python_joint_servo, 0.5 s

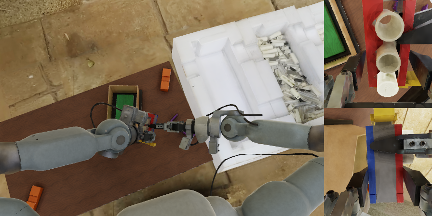R joints -10 21 -72 107 -58 5 27, 378 -56 341, 37 89 -26, -16 34 92, 44. L joints 143 60 -87 -117 -137 21 -37, 364 -28 322, 16 -33 -93, -60 -78 18, 57. Camera 98 -5 1447, 29 -9 -95, -29 -96 0
right.servo_j([-0.177, 0.373, -1.253, 1.875, -1.015, 0.088, 0.463])
right.gripper.move(0.044)
left.servo_j([2.489, 1.039, -1.510, -2.043, -2.390, 0.362, -0.640])
left.gripper.move(0.057)

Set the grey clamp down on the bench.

right.servo_j([-0.168, 0.360, -1.254, 1.932, -0.809, 0.164, 0.279])
right.gripper.move(0.000)
left.servo_j([2.393, 0.962, -1.530, -2.109, -2.450, 0.427, -0.654])
